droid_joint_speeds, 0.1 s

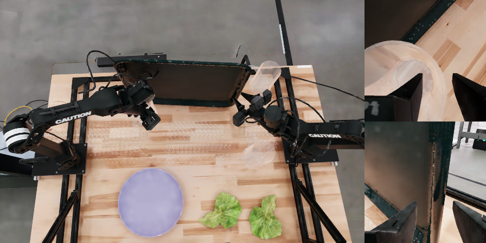R joints -25 64 9 37 27 9, 203 -223 131, 78 56 -28, 58 -81 1, 35. L joints 26 90 67 -42 -4 -11, 168 135 136, 25 -33 -91, -80 -60 0, 29. Camera -163 6 1003, 30 0 -95, -5 -100 -1

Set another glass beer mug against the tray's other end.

[-0.08, -1.37, 0.08, -1.67, -0.15, -0.08, 0.58, -0.11, -0.39, 0.12, -0.54, -0.05, 0.00, 0.57]
